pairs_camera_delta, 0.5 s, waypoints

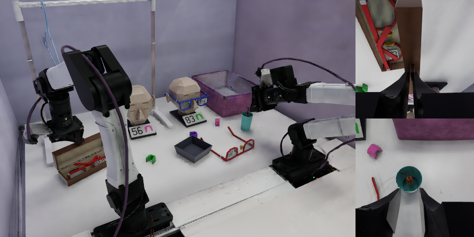R 317 -47 1081, -38 1 93, 91 -20 37, 24. L -342 73 880, -14 78 60, -69 -52 51, 5. Camera 610, 1 -87 -49

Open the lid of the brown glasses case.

R: position x=+0 y=+0 z=+0 rotation rx=+0.1 ry=+0.0 rz=+0.0 | L: position x=+1 y=-2 z=-1 rotation rx=-9.3 ry=+4.1 rz=-8.4 grip=-4
